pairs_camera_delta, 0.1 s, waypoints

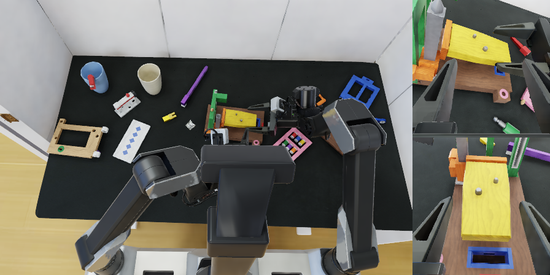R 146 -61 983, -96 -1 29, 13 -92 38, 71. L 87 -14 920, 27 -73 63, 91 -3 -42, 69. Camera 968, -1 -39 -92

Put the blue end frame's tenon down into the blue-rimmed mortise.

R: position x=-1 y=-4 z=-9 rotation rx=+0.0 ry=-0.4 rz=+0.0 grip=-40 | L: position x=+0 y=+0 z=+0 rotation rx=+0.2 ry=+0.4 rz=-0.2 grip=+1
